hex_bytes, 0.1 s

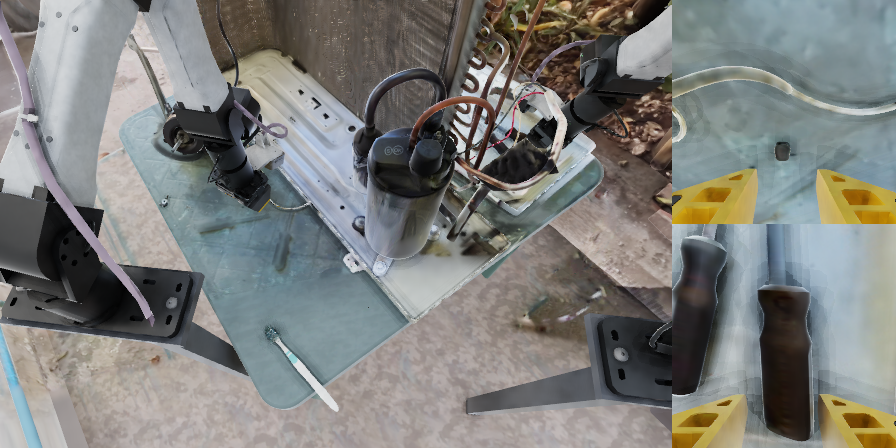R 365 690 520, -23 95 23, 72 1 70, 36. L -219 690 408, 0 100 -2, 83 -1 -56, 29. Camera 722, -6 89 45, 100 7 0

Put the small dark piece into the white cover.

7FD8037FF8008008009F88007FF806800800800B52
